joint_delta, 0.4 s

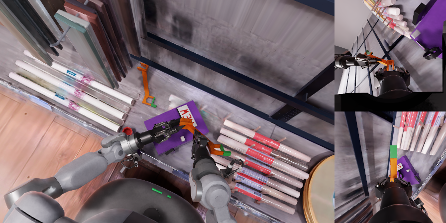R joints -54 66 -2 127 117 23 66, 435 -7 270, 62 40 -68, -69 -14 -71, 14. L joints 67 -62 -3 -80 108 15 -46, 450 54 236, 68 -68 26, 63 37 -68, 33. Camera 181 -19 1291, 26 13 -96, 45 -89 0

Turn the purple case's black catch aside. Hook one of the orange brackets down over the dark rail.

R499499499499501500498486 L500500500500500500500519
